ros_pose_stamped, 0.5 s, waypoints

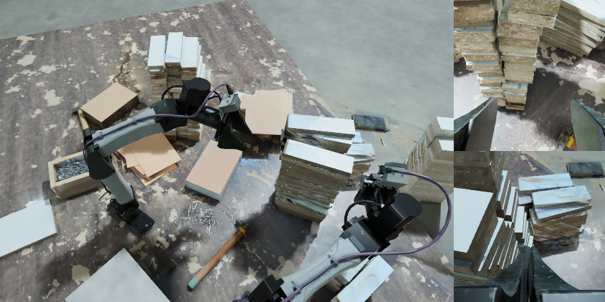R 395 -341 396, 89 44 -11, 44 -90 -2, 0. L 311 2 405, 32 -93 -20, -94 -34 7, 63. Camera -178 -267 1103, 48 33 -81, 58 -82 1
right_pose: {position: {x: 0.3945, y: -0.3410, z: 0.3965}, orientation: {x: -0.727, y: -0.164, z: -0.647, w: 0.159}}
right_gripper: {position: 0.0000}
left_pose: {position: {x: 0.3108, y: 0.0018, z: 0.4054}, orientation: {x: 0.646, y: -0.428, z: 0.502, w: 0.384}}
left_gripper: {position: 0.0629}

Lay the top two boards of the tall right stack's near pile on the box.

right_pose: {position: {x: 0.3873, y: -0.3340, z: 0.4034}, orientation: {x: -0.716, y: -0.172, z: -0.655, w: 0.166}}
left_pose: {position: {x: 0.3091, y: -0.0021, z: 0.4280}, orientation: {x: 0.611, y: -0.432, z: 0.537, w: 0.389}}
left_gripper: {position: 0.0661}
